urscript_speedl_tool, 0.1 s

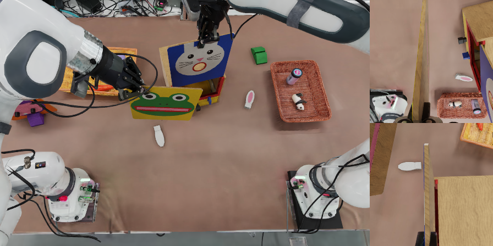R 47 561 484, -22 97 -9, -28 2 96, 6. L -119 556 315, 52 85 1, -2 0 100, 5. Camera 1034, -1 94 35, 100 1 0

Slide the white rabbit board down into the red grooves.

speedl(in_tool([-0.004, 0.002, 0.021, 0.00, 0.00, 0.00]), a=5) # right
rq_move(255) # right
speedl(in_tool([0.000, 0.000, 0.000, 0.00, 0.00, 0.00]), a=5) # left
rq_move(255) # left
